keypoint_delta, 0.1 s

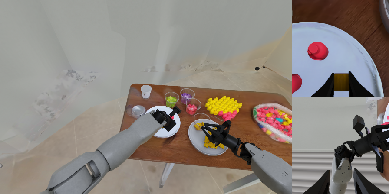R 292 626 353, -82 -11 56, -13 99 0, 33. L 160 782 464, 46 82 34, 59 1 -81, 20. Base. Camera 819, 0 75 66, 100 0 0

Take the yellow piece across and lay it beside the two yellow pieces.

R500500500500496500499505500 L501505502499500504504500496 B500500500
